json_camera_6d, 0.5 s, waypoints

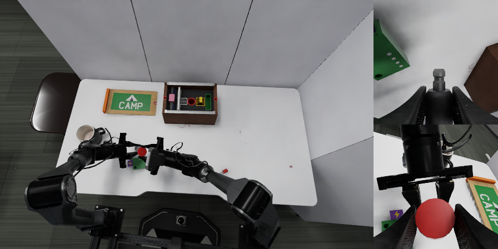R -176 109 847, -87 -15 47, 18 -98 2, 36. L -218 107 934, 66 -1 75, 1 -100 -2, 25. Camera 996, 0 -38 -93
{"right": {"position": [-0.176, 0.109, 0.847], "rotation": [-0.457, -0.101, -0.884, 0.183, -0.983, 0.017], "gripper": 0.036}, "left": {"position": [-0.218, 0.107, 0.934], "rotation": [-0.751, -0.017, 0.660, 0.008, -1.000, -0.017], "gripper": 0.025}}

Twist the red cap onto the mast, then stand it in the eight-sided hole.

{"right": {"position": [-0.169, 0.109, 0.865], "rotation": [-0.401, -0.118, -0.908, 0.192, -0.980, 0.043], "gripper": 0.000}, "left": {"position": [-0.218, 0.106, 0.934], "rotation": [-0.750, -0.016, 0.661, 0.008, -1.000, -0.016], "gripper": 0.000}}
